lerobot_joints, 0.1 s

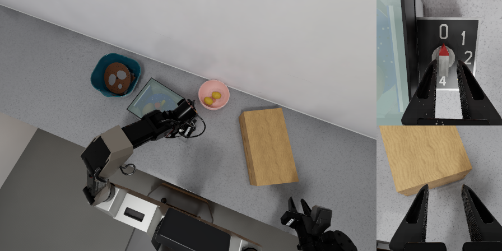R joints -13 59 -33 7 16 -14, 259 -342 215, 75 14 -64, 18 -98 0, 39. L joints -32 113 -91 40 7 -20, 381 136 141, 38 -8 -92, -20 -98 1, 24. Camera 204 38 907, 22 9 -97, 38 -92 0
{"right_j1.pos": -13.1, "right_j2.pos": 59.5, "right_j3.pos": -33.3, "right_j4.pos": 6.9, "right_j5.pos": 16.5, "right_j6.pos": -13.6, "right_grip.pos": 39, "left_j1.pos": -32.3, "left_j2.pos": 113.3, "left_j3.pos": -91.4, "left_j4.pos": 40.1, "left_j5.pos": 7.1, "left_j6.pos": -19.6, "left_grip.pos": 24}

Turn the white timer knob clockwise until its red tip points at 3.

{"right_j1.pos": -13.1, "right_j2.pos": 59.5, "right_j3.pos": -33.3, "right_j4.pos": 6.9, "right_j5.pos": 16.5, "right_j6.pos": -13.6, "right_grip.pos": 41, "left_j1.pos": -31.7, "left_j2.pos": 115.2, "left_j3.pos": -90.3, "left_j4.pos": 37.9, "left_j5.pos": 6.6, "left_j6.pos": -19.8, "left_grip.pos": 24}
